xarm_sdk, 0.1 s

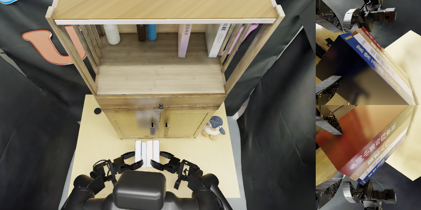R 266 -34 267, 42 87 -27, -54 47 70, 105. L 264 40 268, 43 -87 -26, 53 48 -70, 105. Camera 61 -46 1408, 43 -1 -90, 0 -100 1
right.set_servo_cartesian([266.1, -34.3, 267.1, 111.2, 41.4, 168.8])
right.set_gripper_position(850)
left.set_servo_cartesian([264.4, 40.1, 268.2, -110.6, 41.7, -167.7])
left.set_gripper_position(850)

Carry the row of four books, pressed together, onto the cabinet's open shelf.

right.set_servo_cartesian([257.9, -17.3, 289.5, 105.6, 41.3, 166.7])
left.set_servo_cartesian([256.7, 22.1, 289.9, -105.3, 41.2, -165.8])
